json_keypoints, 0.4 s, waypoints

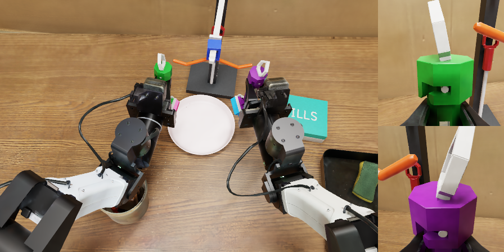R 433 -152 227, 98 18 -1, 18 -98 -4, 24. L 436 49 222, 97 -24 4, -24 -97 0, 24. Camera -2 -2 867, 46 -1 -89, 1 -100 1
{"right": {"points": [315.3, -173.7, 227.6, 429.4, -130.5, 227.5, 437.3, -173.8, 225.7]}, "left": {"points": [319.5, 77.4, 216.9, 430.8, 27.8, 222.1, 441.2, 70.6, 221.9]}}

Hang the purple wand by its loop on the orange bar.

{"right": {"points": [318.9, -169.9, 227.7, 435.4, -139.4, 227.5, 438.9, -159.0, 226.4]}, "left": {"points": [320.6, 74.7, 219.9, 434.6, 36.5, 226.0, 439.4, 55.9, 226.0]}}
